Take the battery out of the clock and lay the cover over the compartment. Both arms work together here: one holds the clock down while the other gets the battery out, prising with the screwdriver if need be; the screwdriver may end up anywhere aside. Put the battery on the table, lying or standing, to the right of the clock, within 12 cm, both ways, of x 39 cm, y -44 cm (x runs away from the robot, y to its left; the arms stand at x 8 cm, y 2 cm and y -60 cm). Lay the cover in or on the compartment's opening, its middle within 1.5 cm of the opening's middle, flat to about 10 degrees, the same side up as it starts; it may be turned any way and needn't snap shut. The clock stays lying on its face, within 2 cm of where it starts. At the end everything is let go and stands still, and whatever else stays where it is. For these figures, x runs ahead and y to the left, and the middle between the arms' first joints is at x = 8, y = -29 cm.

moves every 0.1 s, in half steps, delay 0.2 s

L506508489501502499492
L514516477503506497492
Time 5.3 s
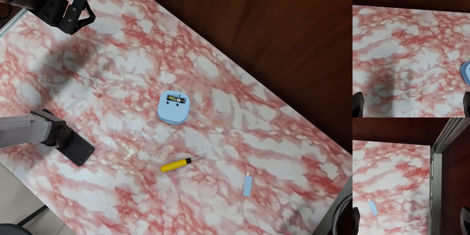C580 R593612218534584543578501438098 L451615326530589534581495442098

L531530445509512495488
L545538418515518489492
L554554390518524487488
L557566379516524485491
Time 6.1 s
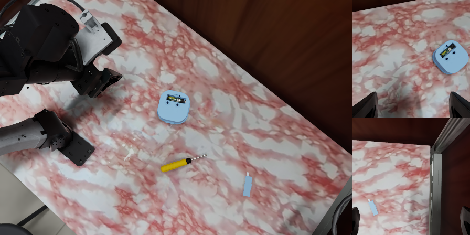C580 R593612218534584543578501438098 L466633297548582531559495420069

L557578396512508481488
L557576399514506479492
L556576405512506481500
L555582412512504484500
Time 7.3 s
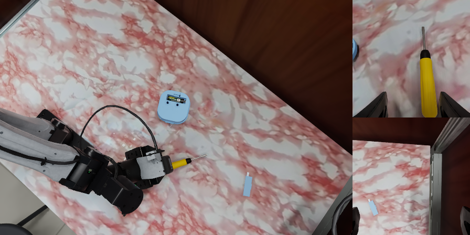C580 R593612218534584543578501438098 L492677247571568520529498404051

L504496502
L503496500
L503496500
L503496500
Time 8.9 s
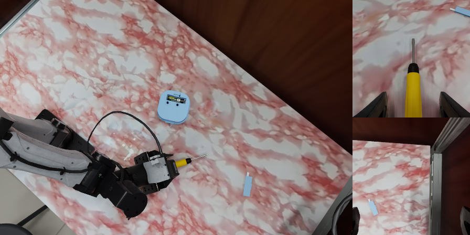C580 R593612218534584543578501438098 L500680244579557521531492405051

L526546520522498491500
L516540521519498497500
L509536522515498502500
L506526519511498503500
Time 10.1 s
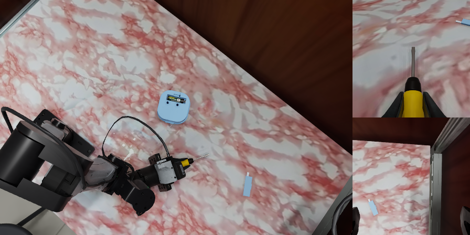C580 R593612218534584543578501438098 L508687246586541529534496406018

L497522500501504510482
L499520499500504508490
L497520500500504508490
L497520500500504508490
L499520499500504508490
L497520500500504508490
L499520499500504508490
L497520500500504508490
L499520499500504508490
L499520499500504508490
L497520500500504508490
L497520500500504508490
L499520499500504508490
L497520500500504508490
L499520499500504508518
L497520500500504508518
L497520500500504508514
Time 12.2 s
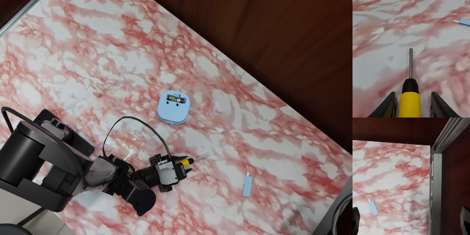C580 R593612218534584543578501438098 L509687246587541528533496406035

L494520503501502507500
L493520504501502507500
L493520504501502507500
L493522504501502507500
L493522504501502507500
L493524504501502507500
L493524504500502508500
L493524504501504510500
L493524504501504510500
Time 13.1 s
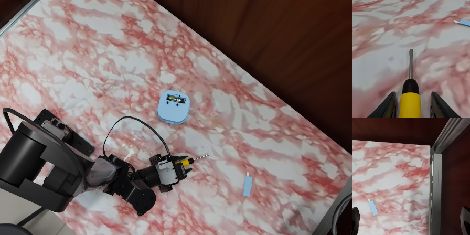C580 R593612218534584543578501438098 L509688246587541529533496406035

L494524503501504510500
L493524504500504508500
L493524504500504508465
L491524502500504508465
L492524494500506508483
L490524495500506508482
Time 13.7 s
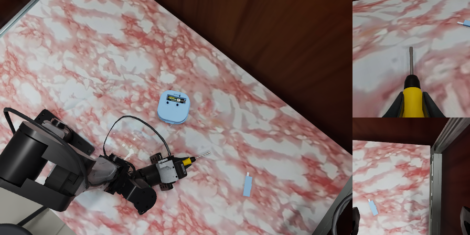C580 R593612218534584543578501438098 L509688247586540530534497406018

L490522495500506508482
L490522495500506508490
L492522494500506508490
L490522495501506510490
L490522495501506510490
L492522494500506508490
L492522494500506508490
L490524495501506510490
L490522495501506510490
L492522494500506508490
L492522494500506508490
L490522495501506510490
L490522495501506510490
L492522494500506508490
R488508508501496499492 L490516495500506511490
R478516515503492497492 L490510495500506511490
R449534533510484493487 L490492498496506517490
R424546548517476489490 L489474500495508518490
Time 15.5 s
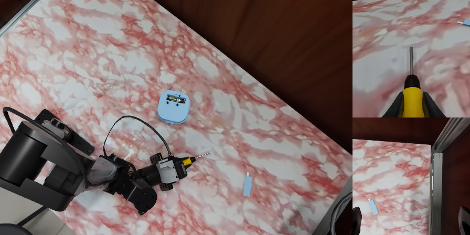C580 R592614219533584543579501438093 L509688247586541530534497406018

R396564561522470491487 L481442518489514526490
R384576566523468492491 L480412532483518529490
R378588568523468495487 L481378550476526539490
R382592567521468497490 L491354555470536541490
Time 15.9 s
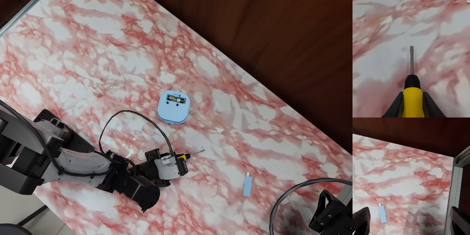C580 R579623230529576558589501455076 L503686251576559528531506405018

R387592566523470498487 L505346558470544541490
R387592566523470498491 L513350559471552540490
R387594566521470499487 L513378567478558544490
R388594565520470501490 L517402577487560548490
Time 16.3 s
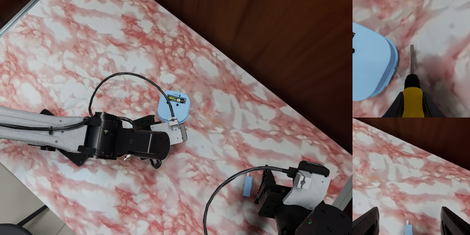C580 R557638245514564575598502480059 L492672268543589514523504403018

R390600566518470502488 L519426583495560548490
R388606565517468504492 L524438592502560547490
R390600560511472503500 L530452583511552542490
R391594556507476502500 L533466578517546536490
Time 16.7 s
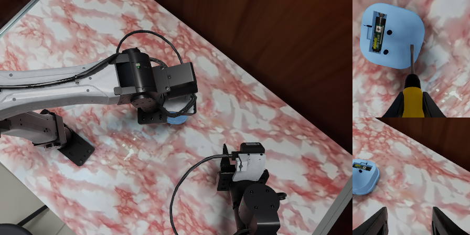C580 R536652260496549587600503503042 L488660282501600495503494400018

R399572555504488502500 L533478559520534525490
R406558554501500501500 L533484548522524515490
R422532560503510503500 L527482535521516502490
R433498578508516506500 L523480525519512494490
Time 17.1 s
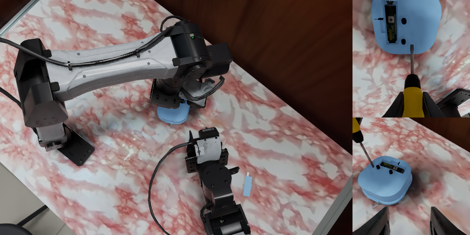C580 R517669270482545587598502519041 L490658290472596495486490401018

R456486573510516505500 L519476521515510489490
R468484565510514505500 L519476515513508488490
R482484549508510506500 L519478515512508489490
R486482538508508506500 L515482511510506491490
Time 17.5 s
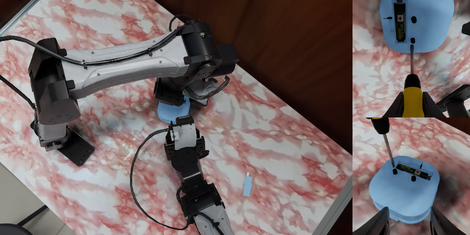C580 R507674278484547587599502517041 L491659292468595498484492402018

R489480526508506506500 L511486506507504493490
R491478522507504505500 L507490502505502493490
R491478519507504505500 L506490500503502494490
R488478519507502505500 L503490500
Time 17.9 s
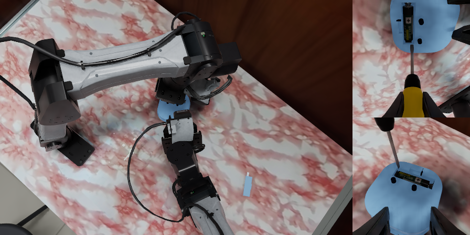C580 R505675282487546588599502514041 L492657294470595503481497402018

R489480518507502505500 L501490499
R491484514506502503500 L500492500
R495492507 L499494499
R498496504 L499496499
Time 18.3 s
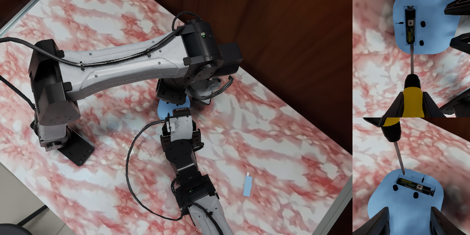C580 R505673284487544589599502513041 L493657294471596504480498402018

hold
hold
hold
R499502501 L499504499
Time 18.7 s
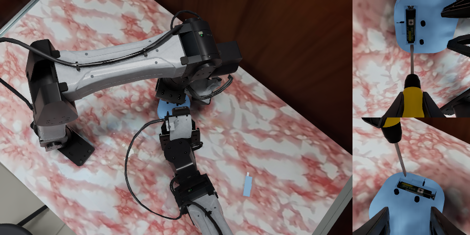C580 R504672284487543589599503513041 L493656294472596505480499402018

R499504501 L497506500
R496512501 L493510501
R494516503501500501500 L490514501
R494522500 L483518502
R496526496497500500500 L481520503497500506490
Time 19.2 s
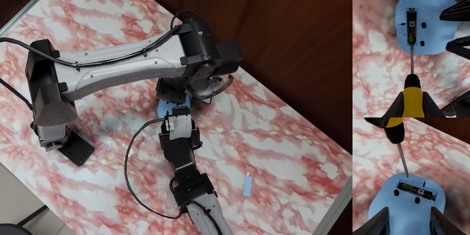C580 R504673285487542590599503513041 L493656294473596505480500402018

R500530489493500498500 L481520503498500507490
R503530486492498497500 L483518505
R505530485490498495500 L484514504
R505532485490498495500 L486510505
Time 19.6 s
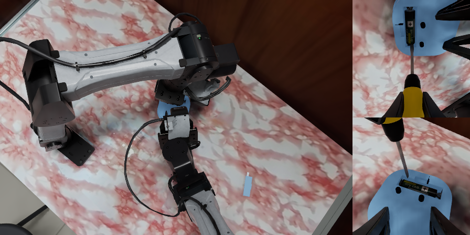C580 R503676285487542590599504513041 L492658294473596505479499402018

R506530483490498495500 L486508505
R506530483490498495500 L487506504
R505524485492498497500 L488506505
R505524485492498497500 L488506505
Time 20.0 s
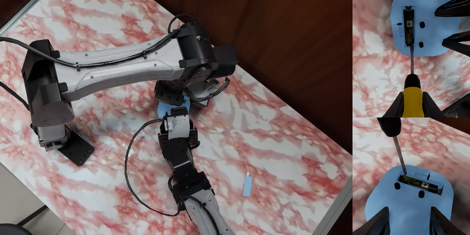C580 R503678285487544589599503513041 L492659294473596505478499402018

R505524485492498497500 L490506507
R505524485492498497500 L491504505
R505524485492498497500 L497502503
R505524485492498497500
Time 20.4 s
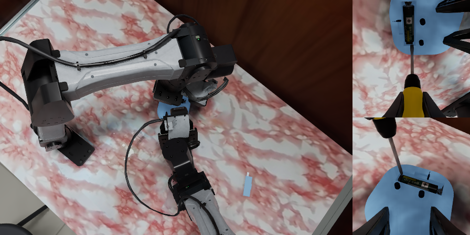C580 R503678285487544589599503513041 L491659294471596505479498402018

R505522485492498497500
R505522485492498497500
R503520486493498495500
R505518487494500497500
R505518487494500497500
R505518487494500497500
R503516489494498497500
R503516489494498497500
R505516490494500497500
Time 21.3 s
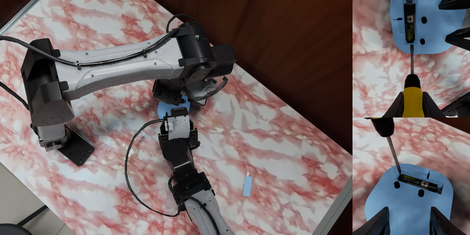C580 R503678285487544589599503512041 L491660294471596505479498402018

R503516492494500497500
R503516492494500497500
R503516492
R503516492
R503516492
R503516492
R503516492
R503516492
R503516492
R503516492494500497500 L500502500
R503518492494500497500 L499504501
R505520490494500497500 L497508503
R503522489493500495500 L494512503
R505524487493498495500 L489514502
R505524487493498495500 L486512502
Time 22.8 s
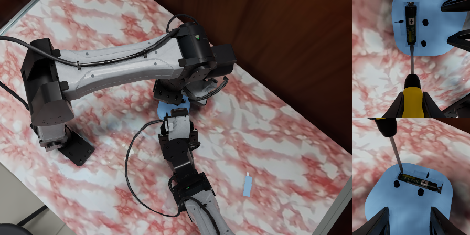C580 R503678284487544589599503512040 L491660295472596505479499402018

R505526487493500495500 L484508504
R505526487493500495500 L486506502
R506526489493500495500 L489508502500502500490
R503526489493500495500 L490508501
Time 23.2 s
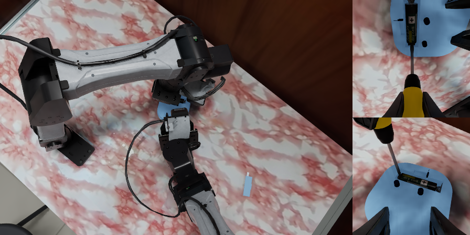C580 R503678284487544589599503512040 L490662295472596505480499402018

R503526489493498495500 L493508501497502497490
R503526489493498495500 L493510501497500494490
R503526489493498495500 L493512498
R503526489493500495500 L493512495496500498490
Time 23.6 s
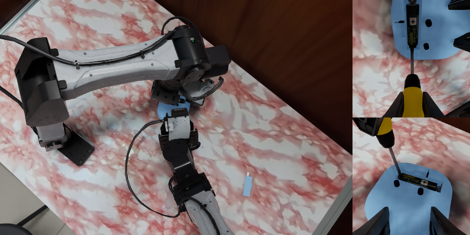C580 R503678284487544589599504512040 L490664295474596505479499402018

R506526489493500495500 L495512494494494500490
R506526489493500495500 L495512491494490500490
R503526489493500495500 L492510488490478498490
R503526489493500495500 L492510486489470500490
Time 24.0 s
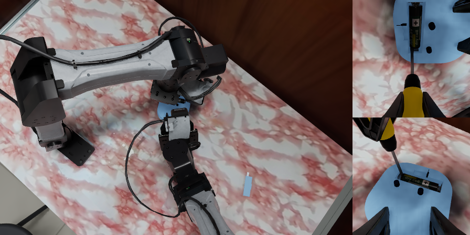C580 R503678284487544589599504512040 L490665296476597505480500402018

R503526489493498495500 L491508484487466498490
R503526489492498497500 L494508481487466498490
R503526489493498495500 L494508481489472500490
R505526490493500495500 L494508481490478501490
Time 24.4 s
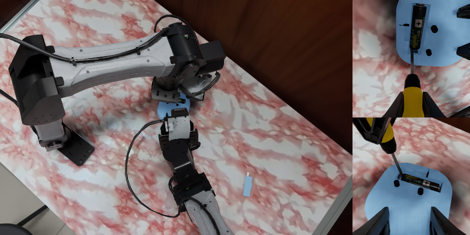C580 R503678284487544589599504512040 L490666295477597500489498401018

R505526490493500495500 L494508484492486500490
R506526489493500495500 L495508486493490501490
R503526489493500495500 L493508487493494501490
R503526489493500495500 L495508488493494501490
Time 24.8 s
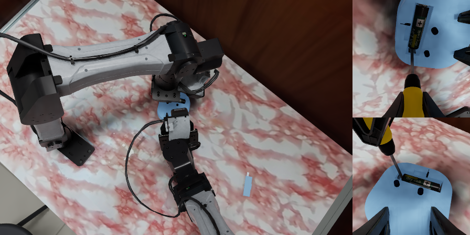C580 R503678284487544589599504512040 L490666295479598496500496400018

R503526489493500495500 L495506488494496503490
R503526489493498495500 L495506491494498503490
R503526489493498495500 L499506493
R503526489492498497500 L499506493
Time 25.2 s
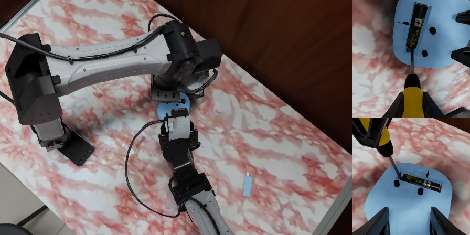C580 R503678284487544589599504512040 L489666294479598495502495400018

R503526489493500495500 L497506494
R505524490493500495500 L499506496
R505526490493500495500 L499506496
R503526489493498495500 L499506496
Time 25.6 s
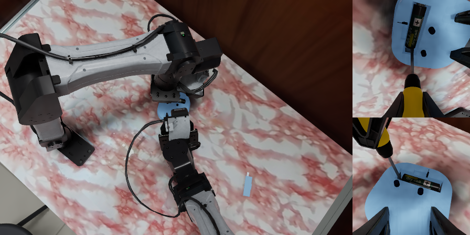C580 R503678284487544589599504512040 L489666294480598494503494400018

R503526489493500495500 L500506497
R503526489493500495500 L500506497
R505526490493500495500 L500506497
R503526489493498495500 L499506499
R503526489493498495500 L499506499
R503526489493498495500 L499504499
R503526489493500495500 L500504497
R506526489493500495500 L500504497
R505526490493500495500 L499504499
R503526489493498495500 L499504499
R503526489493498495500 L499504499497498500490
R503526489493500495500 L499504499497494500490
R505526490493500495500 L497506497493486498490
R505526490493500495500 L496508496490478495490
R503526489493498495500 L493508493486472491490
R503526489493498495500 L489510491485468489490
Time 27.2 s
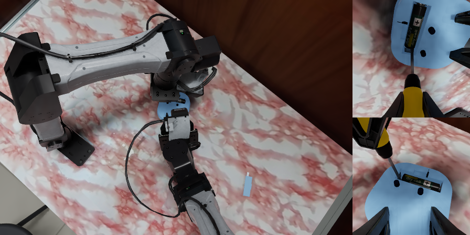C580 R503678284487544589599504512040 L489666294481598491506492401018

R503526489493500495500 L491510490486470488490
R505526490493500495500 L489512491488476487490
R505526490493500495500 L490512493491484487490
R503526489493498495500 L490512493492490486490
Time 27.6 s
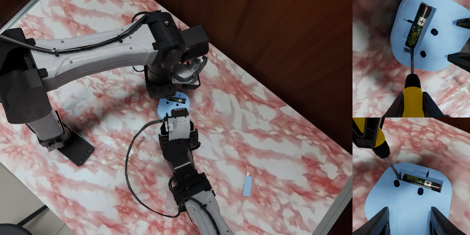C580 R503678284487544589599504512040 L488666294491598482520484403018

R503526489493498495500 L492514494492496483490
R503526489493500495500 L492514494492498483490
R505526490493500495500 L492516494492502483490
R505526490493500495500 L493516495494504481490
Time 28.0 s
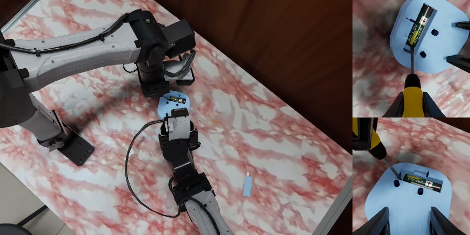C580 R503678284487544589599504512040 L487667294503597478524478406018

R503526489493498495500 L494516497495506480490
R503524489493498495500 L494516497494506479490
R503526489493500495500 L496516498497508479490
R505526490493500495500 L497516500498510477490
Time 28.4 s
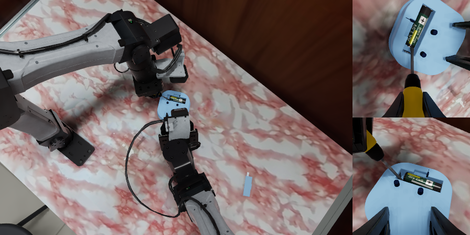C580 R503678284487544589599504512040 L485668294515595474523471407018

R505526490493500495500 L499516501501512477490
R503526489493498495500 L500514503504514478490
R503526489493498495500 L497512503506512480490
R505526490493500495500 L490504507508508485490
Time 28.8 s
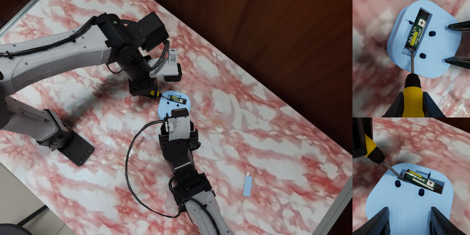C580 R503678284487544589599504512040 L485671294529591470516465408018

R505526490493500495500 L488500508509506492490
R505526490493500495500 L490498509510506496490
R505526490493500495500 L493494510510504499490
R503526492493498495500 L491494508511502500490
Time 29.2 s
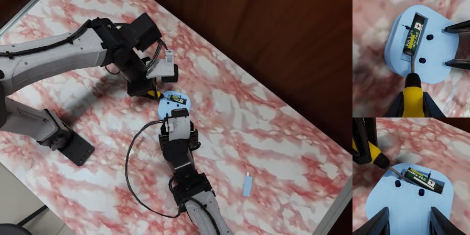C580 R503678284487544589599504512040 L485673294537587468509462408018

R503526492493498495500 L491494508510502502490
R505526490493500495500 L493494507510502502490
R505526490493500495500 L494494508510502502490
R505526490493500495500 L494494508510500502490
